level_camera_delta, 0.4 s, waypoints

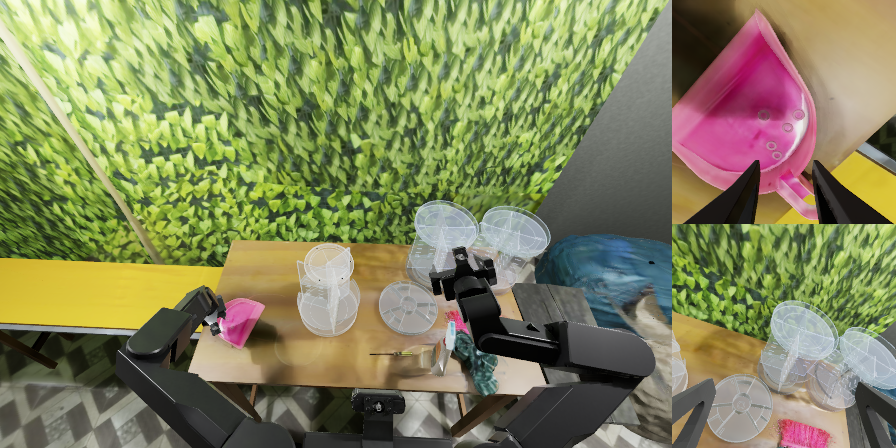R 294 672 482, 3 35 94, 95 -30 8, 99. L -433 1089 540, 8 100 4, -87 9 -49, 37. Camera 1170, -1 73 68, 100 1 0

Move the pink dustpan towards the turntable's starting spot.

R500500500 L477509493501507501501
